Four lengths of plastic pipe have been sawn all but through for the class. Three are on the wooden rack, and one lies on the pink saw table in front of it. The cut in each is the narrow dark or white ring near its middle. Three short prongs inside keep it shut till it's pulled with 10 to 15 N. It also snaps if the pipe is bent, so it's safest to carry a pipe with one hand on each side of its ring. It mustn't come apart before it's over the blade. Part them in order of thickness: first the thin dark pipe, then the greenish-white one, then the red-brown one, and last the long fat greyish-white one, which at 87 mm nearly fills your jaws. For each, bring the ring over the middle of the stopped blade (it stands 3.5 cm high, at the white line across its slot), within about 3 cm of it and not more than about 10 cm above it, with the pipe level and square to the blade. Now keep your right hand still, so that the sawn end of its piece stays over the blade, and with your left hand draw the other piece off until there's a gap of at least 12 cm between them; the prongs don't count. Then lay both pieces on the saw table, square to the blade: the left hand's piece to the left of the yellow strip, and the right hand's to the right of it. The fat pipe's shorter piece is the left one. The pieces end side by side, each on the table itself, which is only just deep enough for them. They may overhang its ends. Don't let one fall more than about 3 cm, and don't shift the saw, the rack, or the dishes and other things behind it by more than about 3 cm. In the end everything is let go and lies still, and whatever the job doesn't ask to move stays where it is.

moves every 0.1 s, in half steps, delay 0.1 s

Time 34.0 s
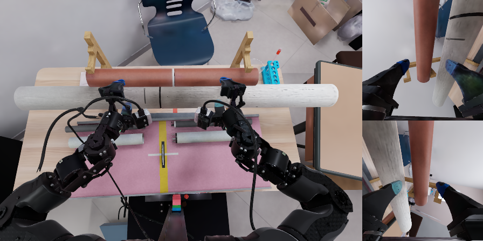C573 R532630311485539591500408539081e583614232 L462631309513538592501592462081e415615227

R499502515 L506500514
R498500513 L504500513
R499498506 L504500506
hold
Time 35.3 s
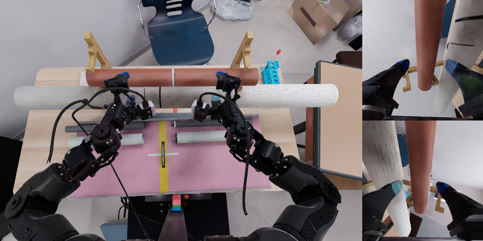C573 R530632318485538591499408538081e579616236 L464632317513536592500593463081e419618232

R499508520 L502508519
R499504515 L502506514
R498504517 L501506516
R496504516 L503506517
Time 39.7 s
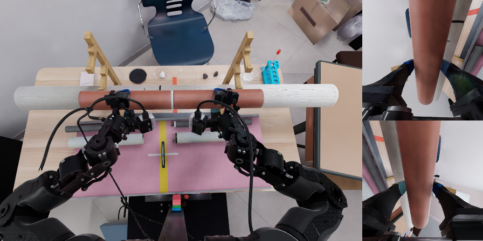C573 R528632304485553583499416554057e581615234 L464632303512552584500585447056e415615228

R491546455475500501490 L494546450474500498490
R489552459475500501490 L492550453474500498490
R488558458473498500490 L489556454474498498490
R487558460473498500490 L491556455474498498490
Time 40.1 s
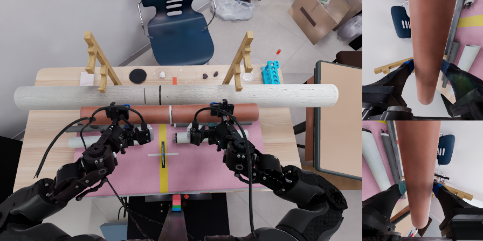C573 R526641295484566573499426567057e582616233 L463641294512566575500575434056e413613225

R488560458474500498490 L490558453472498497490
R487564455471500499490 L489562450471498499490e489484486
R488560458473498500490e496502503 L491560451472500497490
R488558461473498500490e496502504 L489558454472500497490
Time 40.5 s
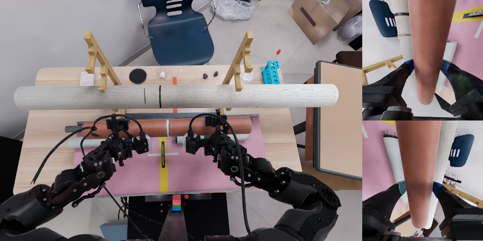C573 R524652287484578560498439579057e580618232 L460652285511577562501563422056e411612221

R488556461474498498490 L489556454472498497490
R489556459474498498490 L491554455474498498490
R494538472483500498490 L496536469482498500490
R496532478485500499490 L496532473483498498490
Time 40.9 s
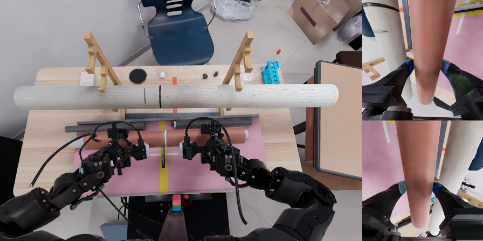C573 R522661281484586548497451587057e579620233 L458660278511586551502551414056e410610220

R494532477485500499490 L496532473483498498490
R495534475485500499490 L495534470483500498490
R496528478487500498490 L496528476486500497490
R496524482489500499490 L497524479487498498490
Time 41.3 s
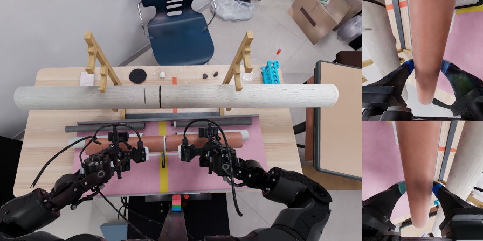C573 R521666278484590542496457590057e578621233 L457665275511589544503544410056e410611219

R497522483491498500490e498498504 L497522479489498499490
R497520483491498500490e500498504 L499520479490498497490
R499518484489500499490 L498518481490498497490
R498518486491500500490 L497518483490498497490
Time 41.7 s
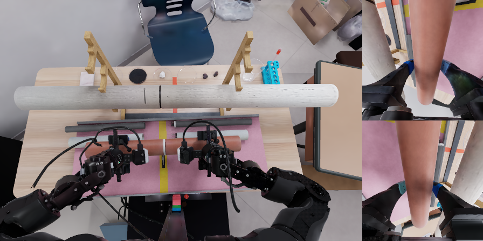C573 R520669275484591537496462592057e578621233 L457668272511591540503540408056e410610219

R497516487492500498490 L498516486492498498490
R498512490 L499512488494500499490e497492505
R497508492 L500510491e497490505
R499506493 L499506493
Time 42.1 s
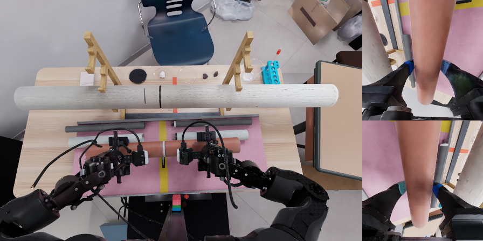C573 R520670274485593535496464593057e577621234 L456670271511592537503537407056e410610219

R498506495 L501504494
R500506496 L501504494
R500506496 L500504496
R500504496 L500504496
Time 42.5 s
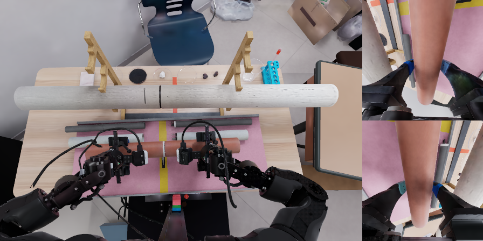C573 R520671274485593534496465593057e577622234 L456670271511592537503537407056e410609219

L502502496
hold
hold
hold
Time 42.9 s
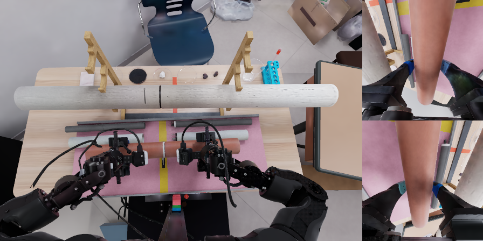C573 R520671273485593533496466594057e577622234 L456670270511593536503536407056e410609219

hold
L485500499
L470500498
L443500498
R504500502 L420502498
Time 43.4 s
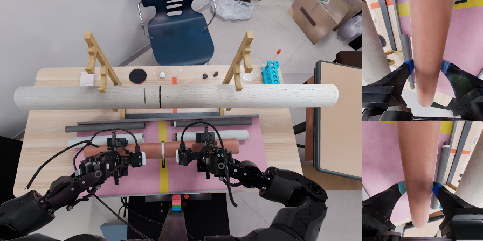C573 R519671273483593533496466594057e577622234 L455670269516592535503535407056e409606217

R505500503 L413504499500494509490
R516500508503502495490 L399504505501492516490
R524502510504504493490 L379506509504492520490
R524502510502506492490 L379504509504492518490
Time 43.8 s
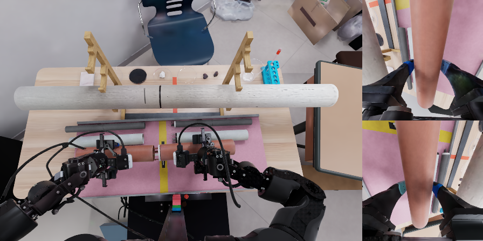C573 R517671272481593532495466594057e576622234 L443670268518592534503534406056e406599213

R504500502 L434500503502496505490
L448500501502496505490
L448500501502498505490
L448500501501498507490
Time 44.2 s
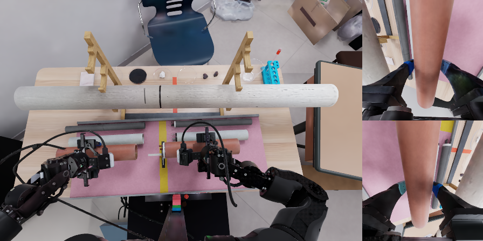C573 R520672273485593533496466594057e577622233 L431670269516592535503535406056e405593210

L457502501502498505490
L463502502
L466502501502496505490
L470500503502496505490
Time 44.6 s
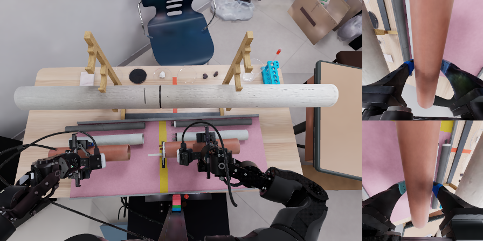C573 R520671273485593533496466594057e577622233 L425670268515593535503535406056e405591209

L470500501
L470498503502498505490
L470498503502498505490
L477500502502500505490
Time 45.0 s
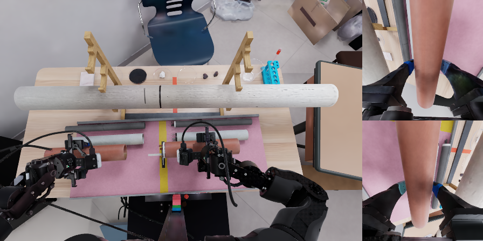C573 R520671273485593533496466594057e577622233 L422670268515592535504535406056e405591209

L481500502502498505490
L486500502
L487500500
L487500500
L486500502
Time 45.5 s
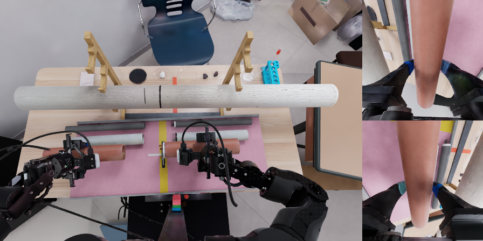C573 R520671273485593533496466594057e577622233 L421670268515593535503535406056e405591209

L489498504
L495498502
hold
hold
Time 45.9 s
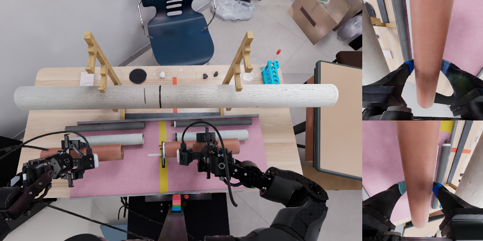C573 R520671273485593533496466594057e577621233 L420670268513593535504535406056e405590209

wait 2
R520510492502500501490 L528510494503502499490
R542518483504500502490 L554520487504504496490
R544522480 L558520482500504491490
R532526480 L554526487499504493490
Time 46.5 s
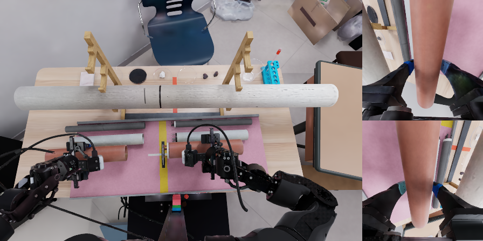C573 R525673272484592535497464593057e581619230 L424672267513592538503537407056e405591209

R523530485501498503490 L546530494
R530534484 L547530490499502493490
R520522488 L528516494
R508522493 L516518499
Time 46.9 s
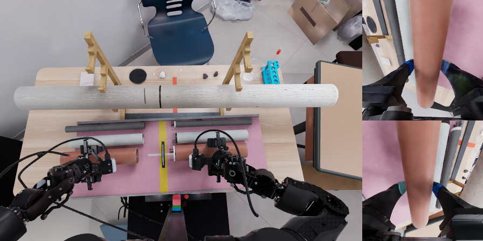C573 R529678270482592536497463593057e584617226 L433677266517591538504538407056e406596211

R504526497498500499490e493516492 L513522502498502499490
R506528496e491518491 L513524500
R500522496496500500490 L504520500
R501518498 L505518498
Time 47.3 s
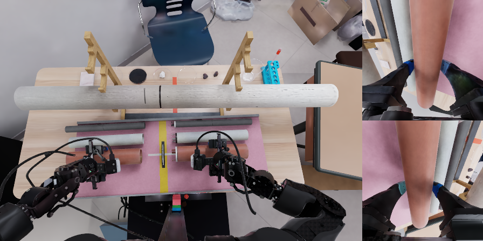C573 R531682270483592535498464593057e583619224 L435681266518591537503537407056e406599212

R503516499 L506516501
R502518496 L506516501498500499490
R500518496 L506516501
R501516494 L504512500
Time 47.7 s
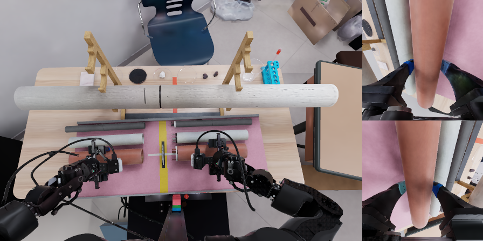C573 R531684271483592535498464593057e582620225 L436684266518591537503537407056e407602213

R501508494496500498514 L503508499498502499514
R499506493496500500513 L501504498498500499513
R498504495498498499510 L503502499498500499511
R499504493 L504500500
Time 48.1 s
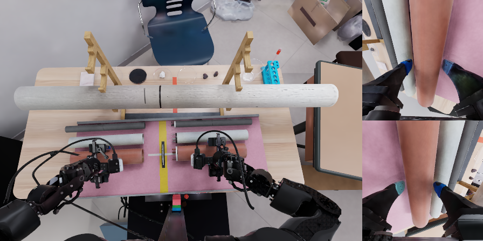C573 R531685271483592534498465594068e582620225 L436685267518591536503536407068e407603213

R499504493 L505502498
R500504496 L504502497
R500504496
hold
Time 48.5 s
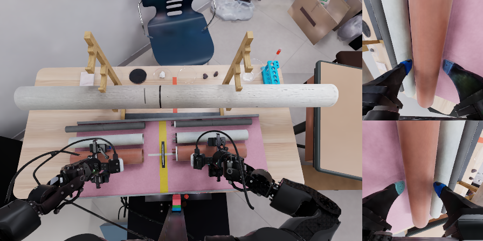C573 R531685271483592534498465594068e582620225 L436685266518592536503536407068e407603213

hold
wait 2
R506460492500500500510 L494460490500500500510
R511420483500500500510 L488422480500500500510
R527406513517500502518 L480408508516502504518
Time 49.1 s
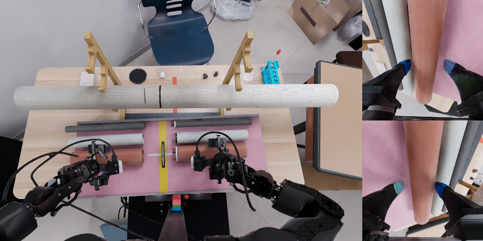C573 R532682268483593532497467594075e584618224 L435681264518592534504534406075e406599212

R539410542532500503514 L484412541532502503514
R554430554538502501507 L486428555538502499508
R552442557537500503500 L479442559538502501500
R554462556533500501500 L478462563535502502500
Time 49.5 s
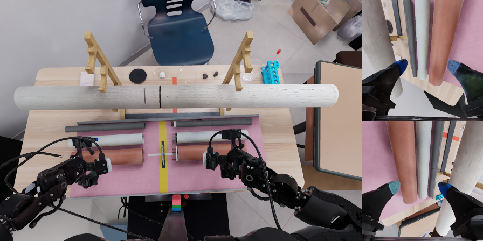C573 R540666275482585550497449586091e590607219 L431666270517584551503551414091e405588208

R554476556533502501500 L474474565535500502500
R541490539522504500500 L480486548526500502500
R543494539522502500500 L482488549526500502500
R546490550529500501500 L478488561531500500500
